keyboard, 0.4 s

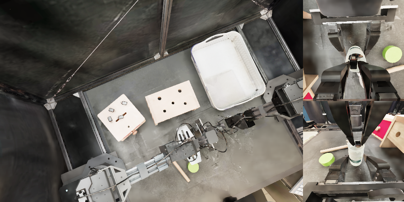R 160 1021 -21, -88 25 -40, -42 0 91, 46. L 150 968 -20, 12 99 5, 37 0 -93, 14. Camera 1058, 0 99 17, 100 0 0

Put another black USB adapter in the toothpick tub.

R> x45 L> a1 z12
